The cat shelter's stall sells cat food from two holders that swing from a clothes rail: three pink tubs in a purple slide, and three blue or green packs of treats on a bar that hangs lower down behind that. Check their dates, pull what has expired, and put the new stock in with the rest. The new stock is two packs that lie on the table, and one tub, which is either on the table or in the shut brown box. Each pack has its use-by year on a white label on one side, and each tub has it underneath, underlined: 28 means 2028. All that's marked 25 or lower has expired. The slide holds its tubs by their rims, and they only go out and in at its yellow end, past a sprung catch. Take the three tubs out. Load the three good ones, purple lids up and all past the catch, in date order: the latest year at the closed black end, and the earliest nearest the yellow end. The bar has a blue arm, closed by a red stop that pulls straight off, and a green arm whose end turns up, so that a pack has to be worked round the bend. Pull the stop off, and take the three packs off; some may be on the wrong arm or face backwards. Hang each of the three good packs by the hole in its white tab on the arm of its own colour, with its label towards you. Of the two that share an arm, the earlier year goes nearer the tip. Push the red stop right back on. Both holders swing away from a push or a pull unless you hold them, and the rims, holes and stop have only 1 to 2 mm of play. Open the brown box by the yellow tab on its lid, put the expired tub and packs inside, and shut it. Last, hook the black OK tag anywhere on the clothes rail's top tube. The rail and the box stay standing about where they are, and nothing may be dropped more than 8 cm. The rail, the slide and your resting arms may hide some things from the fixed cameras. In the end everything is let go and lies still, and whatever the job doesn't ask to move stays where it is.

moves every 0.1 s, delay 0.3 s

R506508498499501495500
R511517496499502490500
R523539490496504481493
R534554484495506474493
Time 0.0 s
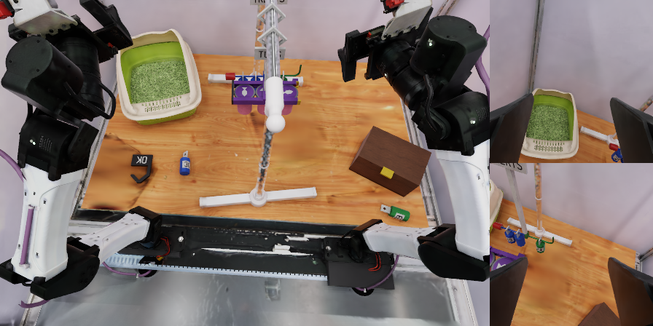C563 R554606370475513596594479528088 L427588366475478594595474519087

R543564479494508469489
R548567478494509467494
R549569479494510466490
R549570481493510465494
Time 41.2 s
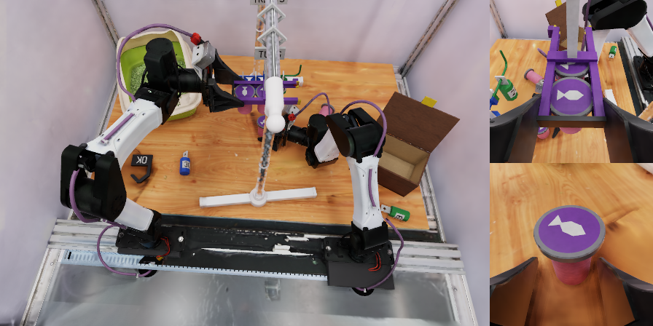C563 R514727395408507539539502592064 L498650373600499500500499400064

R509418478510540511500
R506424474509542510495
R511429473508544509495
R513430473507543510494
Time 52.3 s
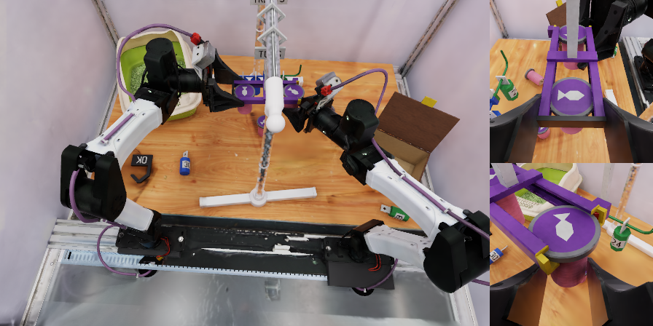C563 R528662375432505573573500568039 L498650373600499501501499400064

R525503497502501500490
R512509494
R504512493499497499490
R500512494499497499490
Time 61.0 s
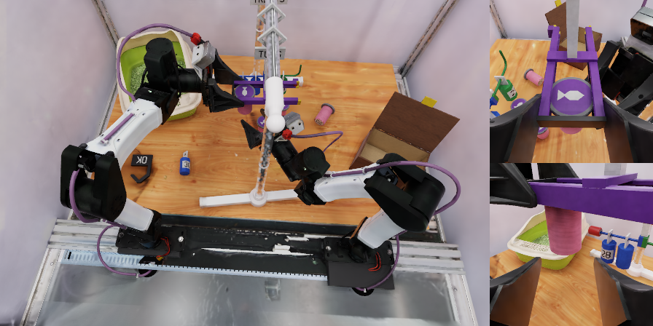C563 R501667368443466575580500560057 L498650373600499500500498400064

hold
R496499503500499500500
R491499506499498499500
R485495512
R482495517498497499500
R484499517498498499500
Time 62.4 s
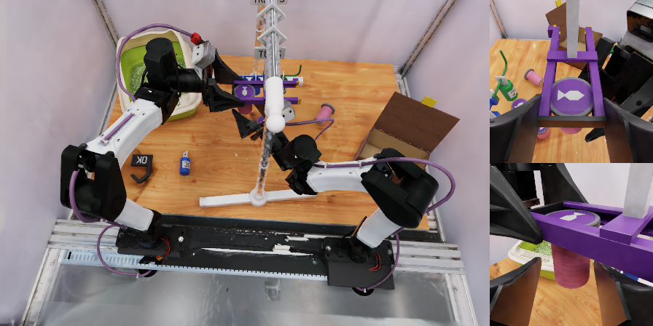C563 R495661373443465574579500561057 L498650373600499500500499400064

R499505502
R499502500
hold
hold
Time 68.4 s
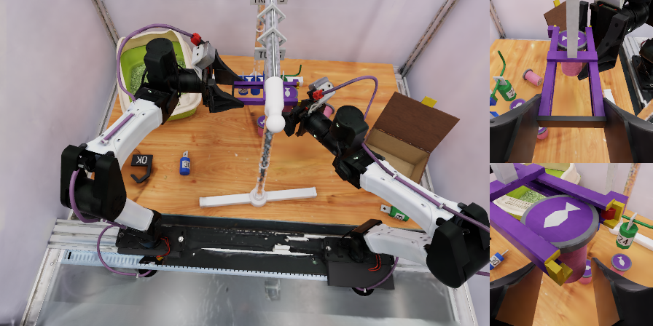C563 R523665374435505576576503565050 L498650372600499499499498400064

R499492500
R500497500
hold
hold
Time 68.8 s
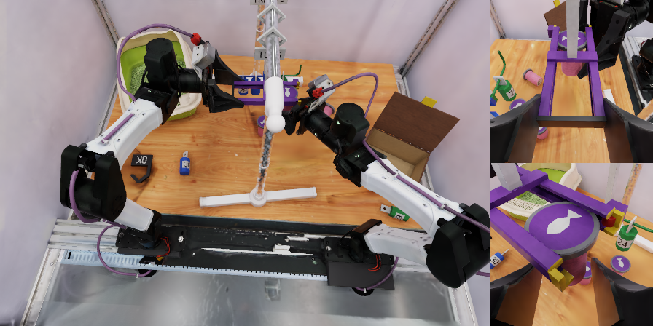C563 R522663374434504575575501566050 L498650372600499499499498400064

hold
hold
hold
R500499500501500501474
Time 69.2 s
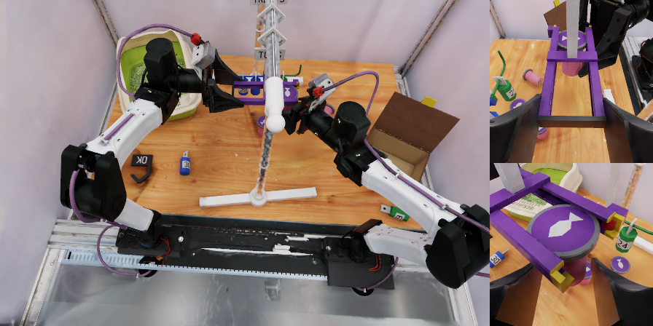C563 R522663374434505575575500566050 L498650372600499499499498400064

R500499500500500501474
R500499500500500501482
R500499500500500501486
R500499500500500501486
R500500500500500501486
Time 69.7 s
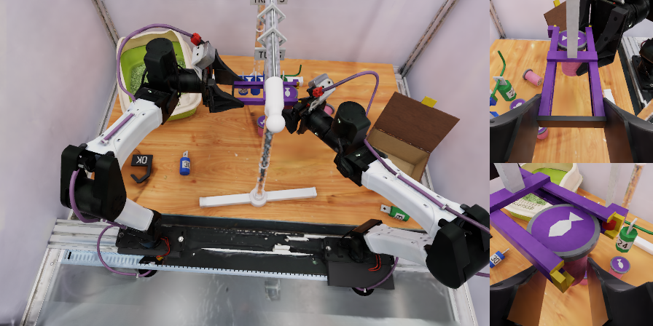C563 R522663374434505575575500567039 L498650372600499499499498400064

R501500499
R502501498500499500490
R506501498
R511501498500498500490
R515502497
R517502496
R518503495500498500490
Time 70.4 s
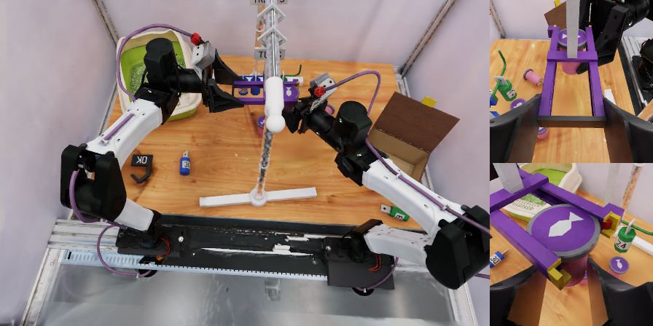C563 R524662375433505574575500567039 L498650373600499500500499400064

R521503496
R526503498
R529503498
R527504500501500500490
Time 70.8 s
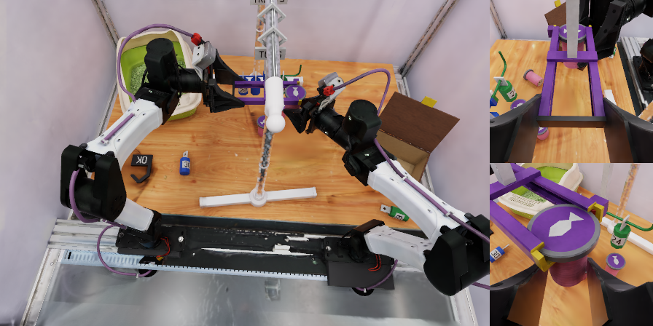C563 R529662374432505573573501568039 L498650373600499500500499400064

R522508499499500499490
R510515498497499499490
R502517497497498498490
R498518496496498498490
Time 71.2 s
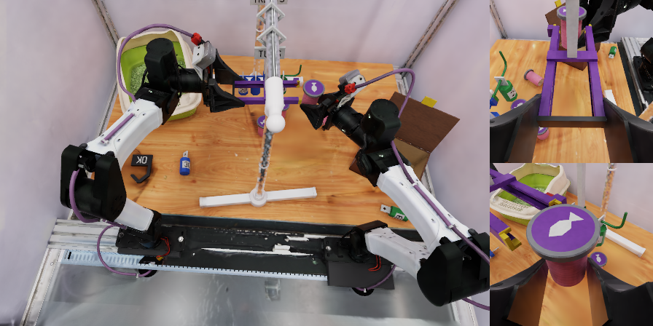C563 R540658376435501576576499565039 L498650373600499500500499400064

R498517496496498498490
R498516497497499499490
R499516497497499499490
R499514498497499499490
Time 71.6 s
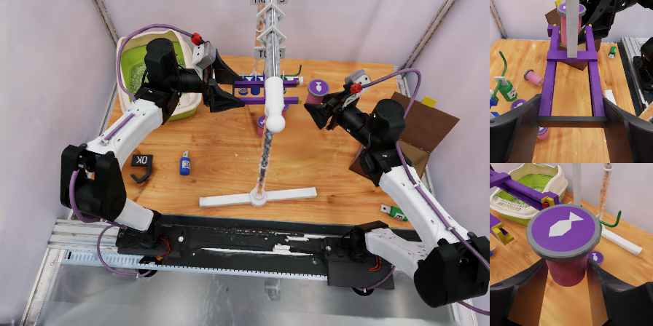C563 R541658376435501576576500565039 L498650373600499500500499400064

R499506499
hold
hold
hold
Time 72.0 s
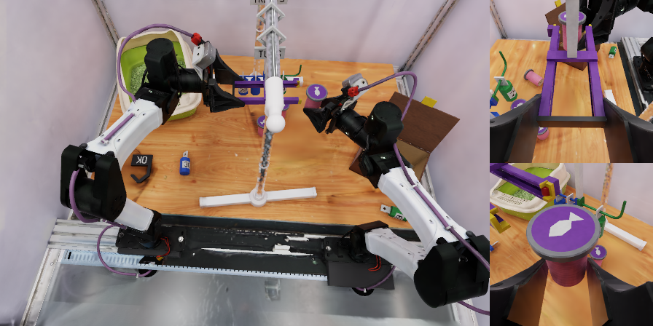C563 R541662375434504575575501566039 L498650373600499500500499400064

R507520490492495491490
R515540479484490482490
R541550467475487472490
R561546459470485467490
R578533459470485462490
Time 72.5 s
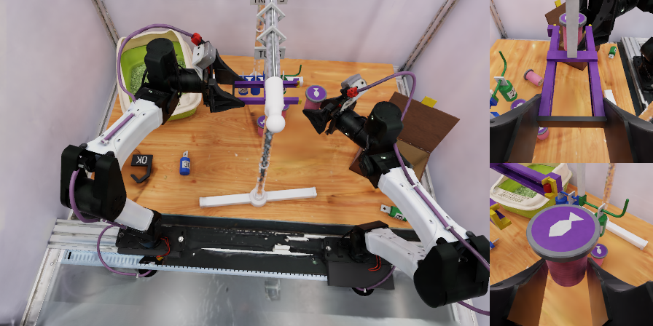C563 R542667373432511573573500568039 L498650373600499500500499400064

R584532458468484460490
R592538459463484456490
R602538460461485454490
R609536461460486452490
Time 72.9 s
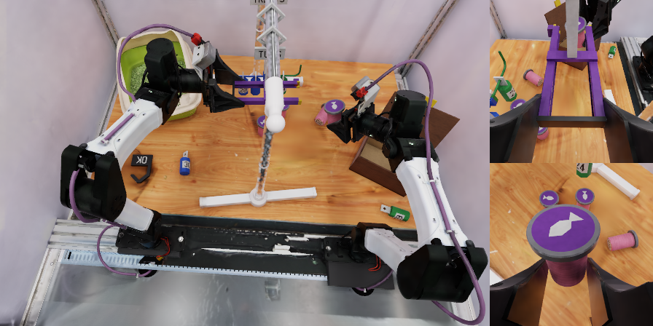C563 R561673370438542566571493570039 L498650372600499500500499400064

R608535461460487452490
R600533460462488454490
R599527465464490455490
R592526474469492460490
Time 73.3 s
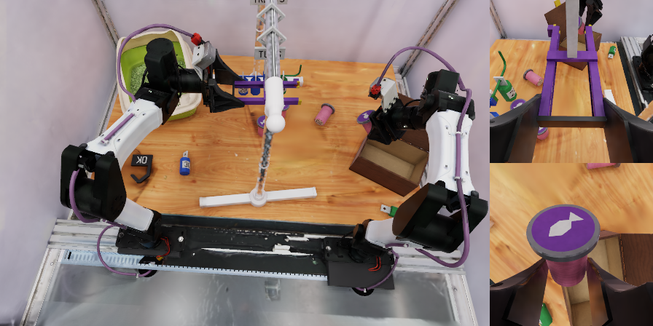C563 R596684366465585540562489578039 L498650372600499500500499400064

R587526482473495464490
R561535489482497475490
R538542497490498484490
R518547496494499493490
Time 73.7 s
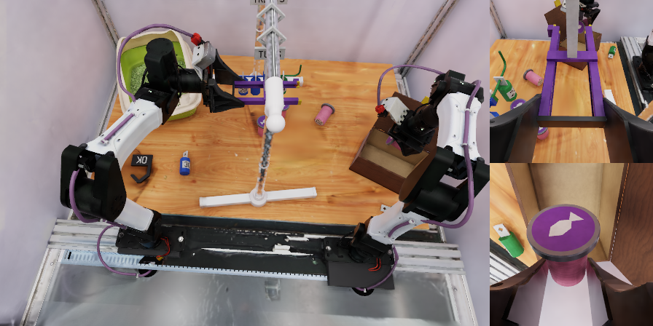C563 R619693360494599513553492585039 L498650373600499500500499400064

R507549495495500497490
R504543494495501499490
R503538493495501499490
R501529490495501500490
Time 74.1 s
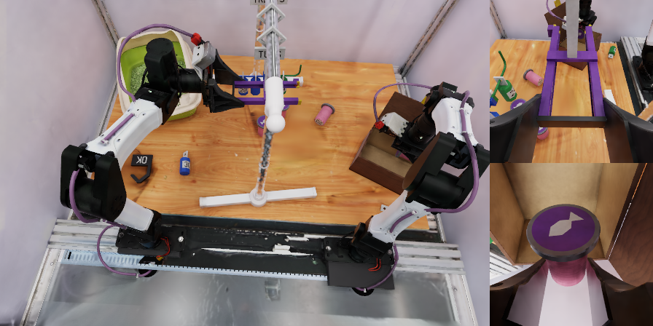C563 R629708360508600503549493587039 L498650373600499500500499400064

R500524487493501501490
R499515487493501501490
R500509488494501501490
R500506488494501500490
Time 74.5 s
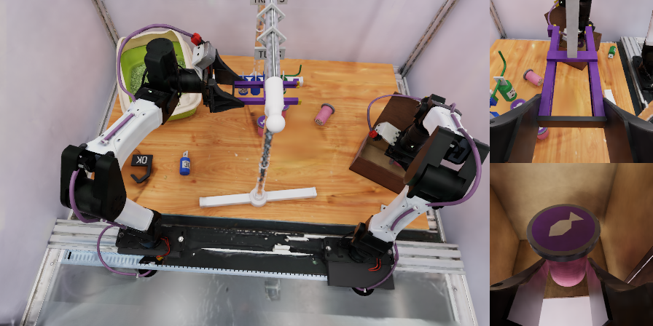C563 R629718359508600502549494587039 L498650372600499500500499400064

R499505487494501500490
R499504487494501501490
R499504486494501501490
R499503487494501501490
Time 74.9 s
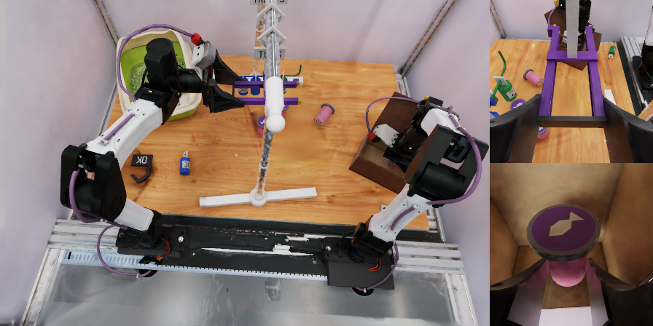C563 R630719360508600502549494587039 L498650372600499500500499400064

R499503489495500501490
R498502492495500501490
R498501494497500501490
R499500497
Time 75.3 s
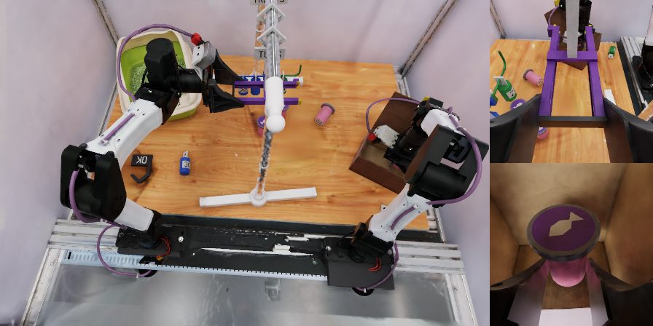C563 R630719358508600501550495587039 L498650372600499500499499400064

hold
hold
hold
R500499502
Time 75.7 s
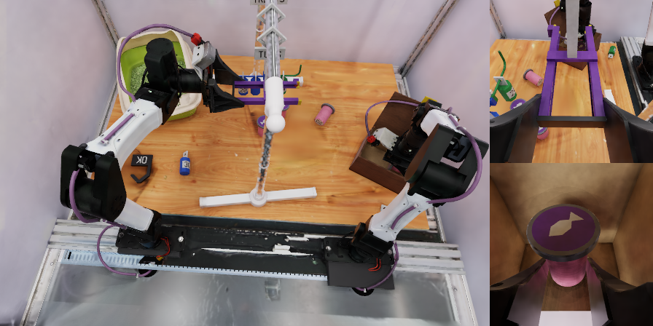C563 R629720356507600497550499587039 L498650372600499499499499400064

R500499502
R500499502
R500499502
R500499502
R500499502
R500499502
R500499502501500500518
R500499501501500500518
R500499501501500500516
hold
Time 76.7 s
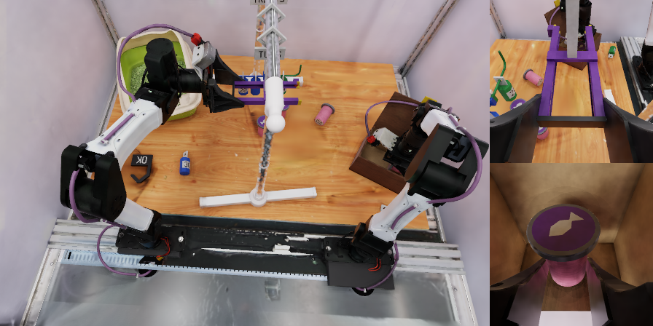C563 R629720356507600497550499587040 L498650372600499499499499400064

R501499501
hold
hold
R499493497498500500500
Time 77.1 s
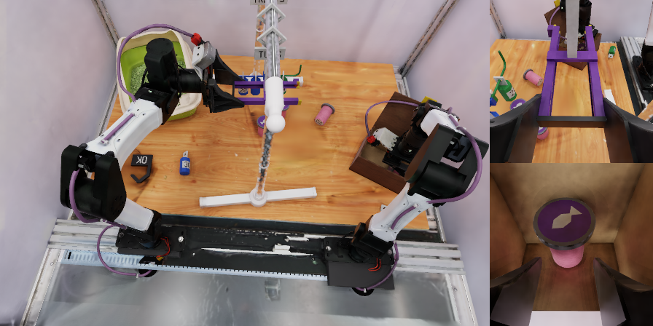C563 R629720356507600497550499587056 L498650372600499499499499400064

R497488493497500501500
R495473489495500502500
R494457488495501502500
R494436489497504501500
R492424486498507501500
R486422481501520500507
R481426475503532499507
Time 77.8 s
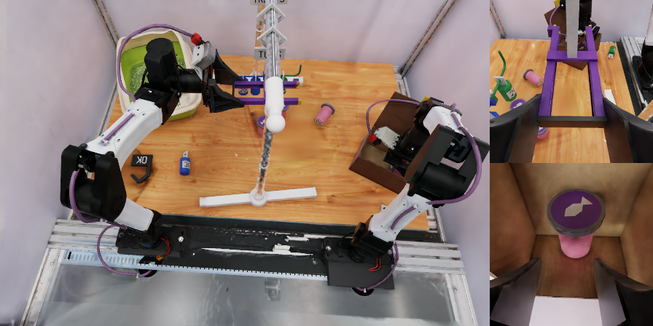C563 R629714354505600493550503587056 L498650372600499499499499400064

R470448490505545499506
R462467510507554499500
R451489534508558501500
R442506551508560503500
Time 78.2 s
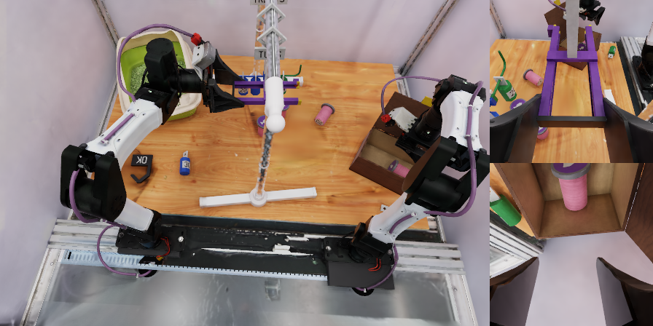C563 R627692353508600498563496578062 L498650372600499499499498400064

R434518558508562504500
R428521561508563505500
R420521561509563505500
R416520563511562505500
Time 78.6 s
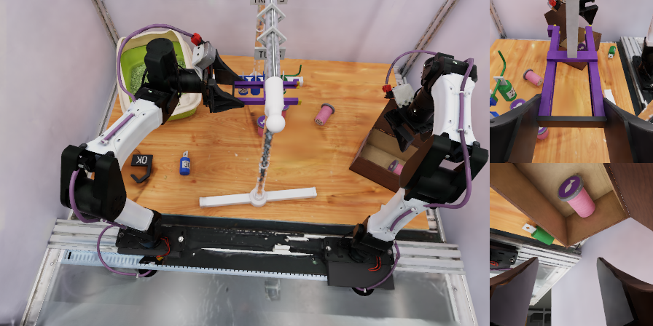C563 R612687365509600501594491534063 L498650372600499499499498400064

R417525563510556506500
R420529564508551506500
R433537569506541506500
R444545571505534505500
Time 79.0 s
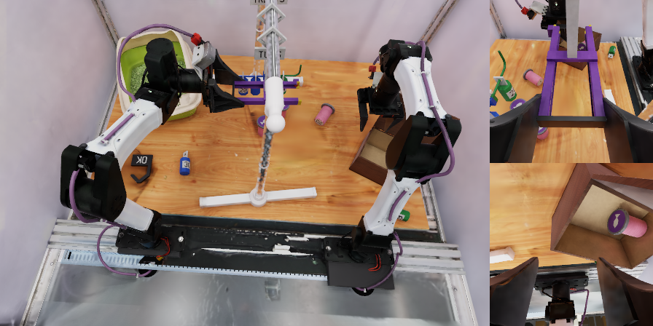C563 R588694382508600503598492483063 L498650372600499499499498400064

R459543560504523504500
R469538546503515503500
R480521526502509502500
R486507514502506501500
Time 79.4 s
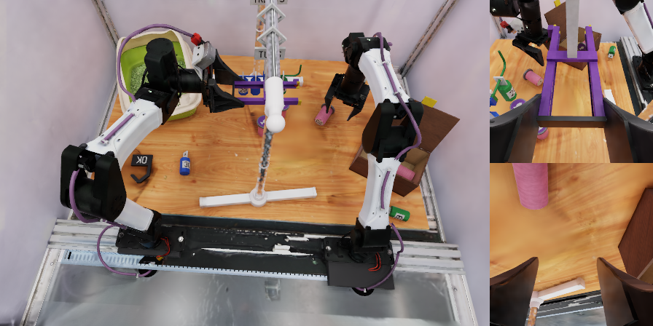C563 R571708404506600506588497453063 L498650372600499499499498400064

R490499504501504501500
R492498501
R492500501
R492501501
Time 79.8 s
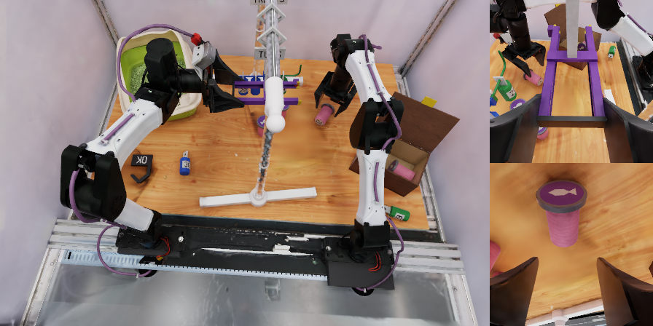C563 R568713410505600508585499448063 L498650372600499499499498400064

R493501501
R495503500
R498504499
R500503500
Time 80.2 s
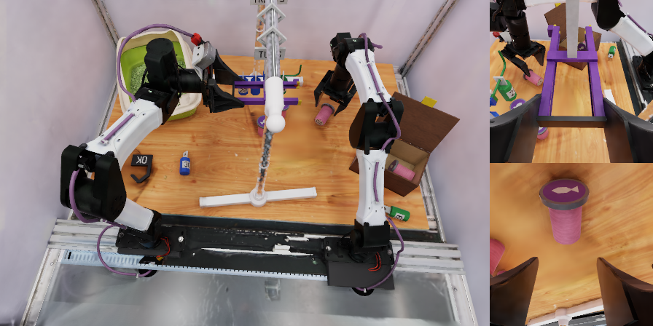C563 R566712411505599509584500446063 L498650372600499499499498400064

hold
hold
hold
hold
